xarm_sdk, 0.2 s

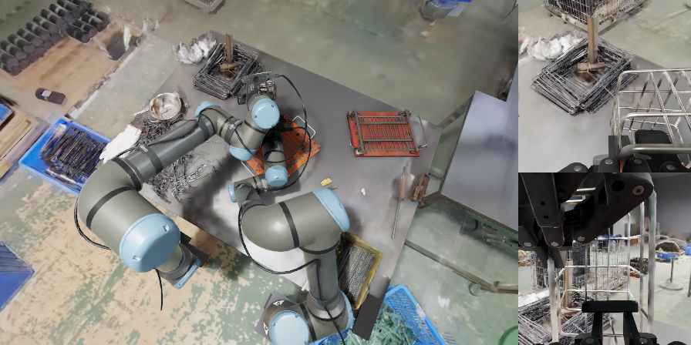R 643 162 259, 82 57 -4, 58 -82 0, 20. L 632 217 321, 59 49 -65, 64 -77 0, 5. Camera 88 -125 1150, 32 18 -93, 50 -86 0
right.set_servo_cartesian([643.5, 161.7, 258.8, 175.2, -87.6, 40.0])
right.set_gripper_position(197)
left.set_servo_cartesian([631.8, 217.2, 320.9, -179.8, -49.8, 39.6])
left.set_gripper_position(51)

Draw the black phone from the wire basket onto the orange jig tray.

right.set_servo_cartesian([631.5, 153.9, 248.5, 179.2, -77.9, 35.9])
right.set_gripper_position(196)
left.set_servo_cartesian([634.7, 219.1, 322.4, -179.6, -43.3, 40.0])
left.set_gripper_position(0)
